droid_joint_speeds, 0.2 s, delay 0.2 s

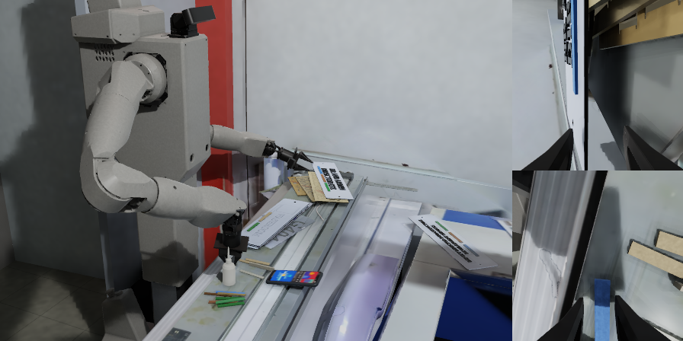R joints -46 -62 92 115 -3 -33 50, 319 -168 21, -16 24 -96, 96 26 -9, 25. L joints -30 29 40 -73 -55 -31 2, 319 784 32, 90 21 -38, -36 -15 -92, 40. Camera 936 -1583 896, -33 88 -34, 94 35 0

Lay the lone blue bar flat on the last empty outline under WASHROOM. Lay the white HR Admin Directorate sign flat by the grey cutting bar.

[0.13, -0.01, -0.14, 0.01, 0.07, -0.01, 0.06, 1.00, 0.13, 0.06, -0.06, 0.09, 0.00, 0.02, 0.03, 0.59]
